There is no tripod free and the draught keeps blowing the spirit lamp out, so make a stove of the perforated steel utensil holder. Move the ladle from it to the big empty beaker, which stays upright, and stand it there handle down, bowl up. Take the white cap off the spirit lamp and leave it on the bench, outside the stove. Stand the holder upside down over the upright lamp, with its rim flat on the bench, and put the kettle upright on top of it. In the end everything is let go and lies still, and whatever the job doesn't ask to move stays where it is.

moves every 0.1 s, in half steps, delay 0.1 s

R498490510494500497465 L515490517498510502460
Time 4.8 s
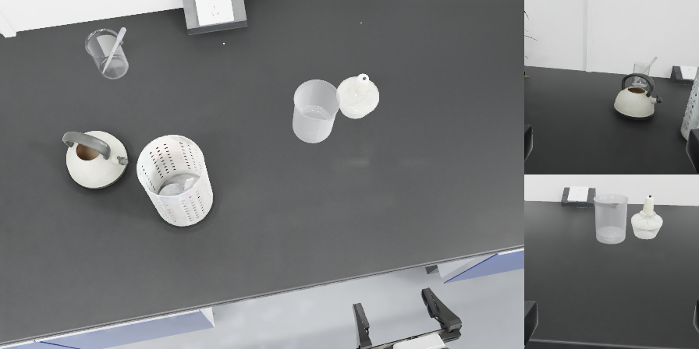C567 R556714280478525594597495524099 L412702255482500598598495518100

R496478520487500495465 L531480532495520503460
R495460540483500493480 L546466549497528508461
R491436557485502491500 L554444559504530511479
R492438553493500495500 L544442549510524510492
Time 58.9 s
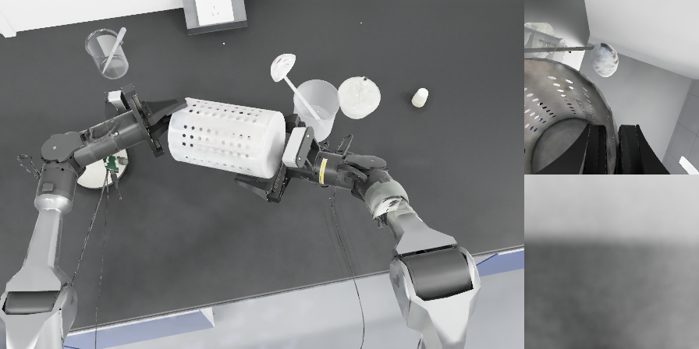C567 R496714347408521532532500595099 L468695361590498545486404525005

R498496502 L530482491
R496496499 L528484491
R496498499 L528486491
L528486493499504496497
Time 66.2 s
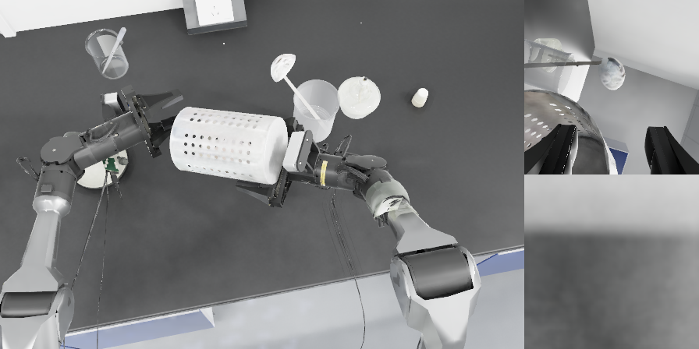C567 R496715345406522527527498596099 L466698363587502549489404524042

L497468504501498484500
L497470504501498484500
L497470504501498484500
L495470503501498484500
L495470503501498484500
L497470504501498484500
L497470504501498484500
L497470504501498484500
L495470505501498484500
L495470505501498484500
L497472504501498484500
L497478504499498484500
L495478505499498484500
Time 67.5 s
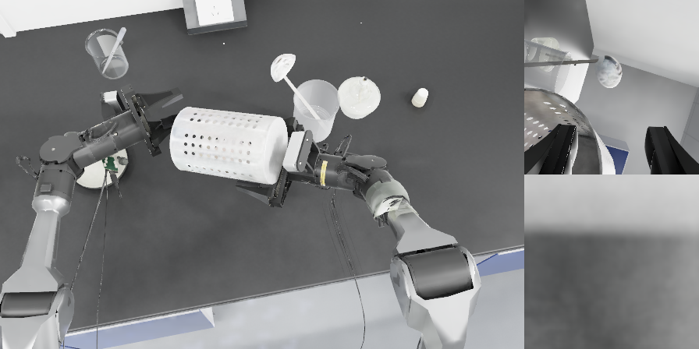C567 R496715345406522527527498596099 L466697363587502549489403523042

L495478505499498484500
L497478504499498484500
L497478504499498484500
L497478506499498484500
L495478505499498484500
L497476506499498484500
L497476504499498484500
L497474504499498484500
L495472503501498484500
L495472503501498484500
L495472503501498484500
L497472504499498484500
L497472504499498484500
L497472504501498484500
L495472505501498484500
L495472505501498484500
L495472503501498484500
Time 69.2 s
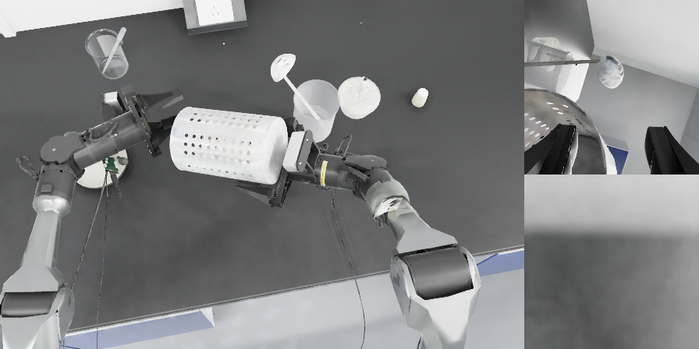C567 R496715345406522527527498596099 L466698363587502548489404524042

L497468504501498484500
L497468504501498484500
L497468504501498484500
L495468503501498484500
L495468503501498484500
L497470504501498484500
L497470504501498486500
L497470504501498486500
L495474503501496486500
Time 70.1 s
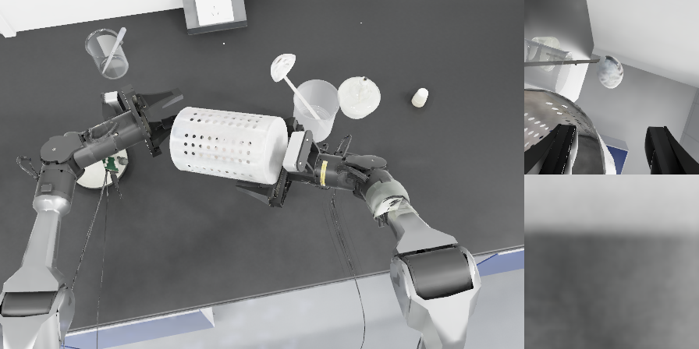C567 R496715345406522527527498596099 L466697363588501548488404524042

L495476503501498486500
L495476503501498486500
L497470504501498486500
L497472504501498486500
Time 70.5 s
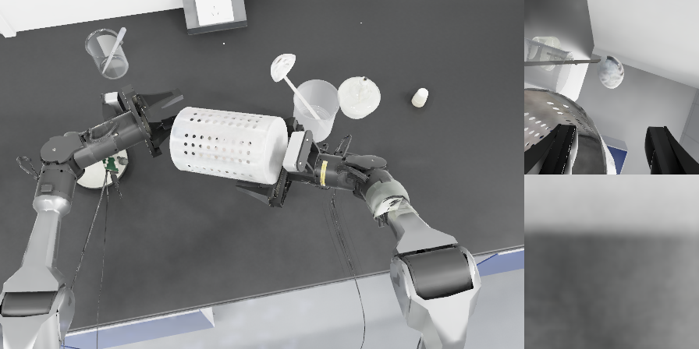C567 R496715345406522527527499596099 L466697363588501548488404524042

R509500498 L497472504501498486500
R518500493500502502500 L497474504501498486500
R528498489499506504500 L497474504501498486500
R537492488501508506500 L497474504501498486500
R543484490502512509500 L495474503501496486500
R546476492502516509500 L495474503501498486500
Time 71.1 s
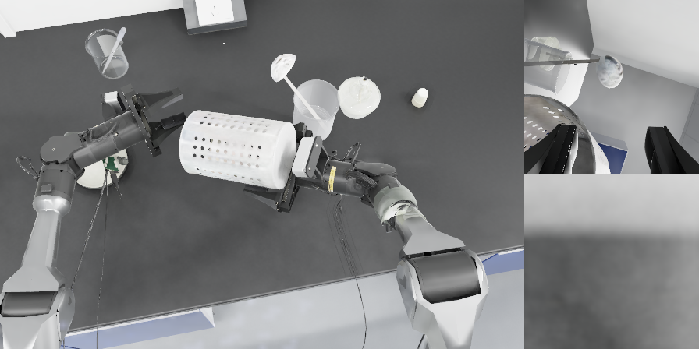C567 R502715342407521530531500595099 L466697363588501548488404524042

R549470491502520509500 L495474503501498486500
R551466489502522509500 L497474504501498486500
R557466486504524509500 L497474504501498486500
R564468483502526509500 L495474503501498486500
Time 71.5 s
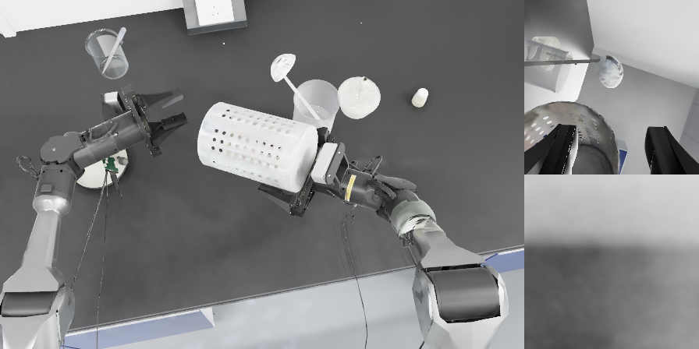C567 R510710340411517542543500590099 L466697363588502548488404524042

R572474483503526507500 L497480504502498490500
R574478483501526506500 L500484502503498494500
R577484488501526504500 L500488502504500499500
R577490492499526504500 L500494502504500503500
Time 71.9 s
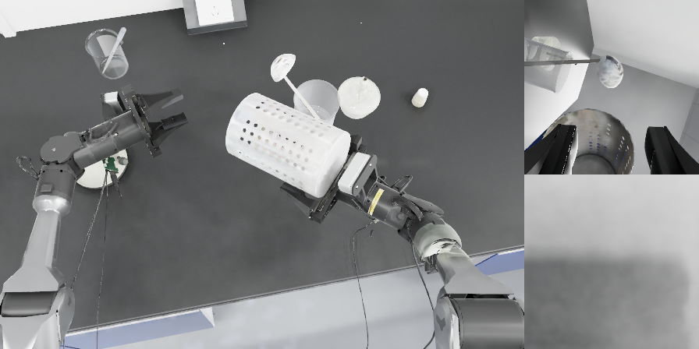C567 R523704338419513557557500582099 L466697363588501548488404524042

R577494500499526504500 L500502502505500507500
R579500504499526504500 L500518500502500511500
R579506511500526502500 L500522500500500510500
R581510513498526502500 L500522500500502510500
